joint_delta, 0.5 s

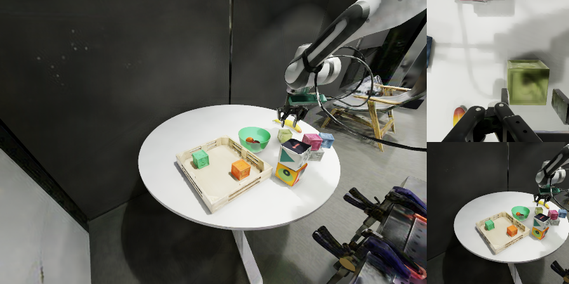R joints -10 40 -8 -101 6 141 17, 631 -207 93, 0 -2 -100, 61 79 -2, 54. Camera 277 484 476, 69 -45 -57, -57 -82 -4

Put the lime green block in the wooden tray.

R499509500510519497478500
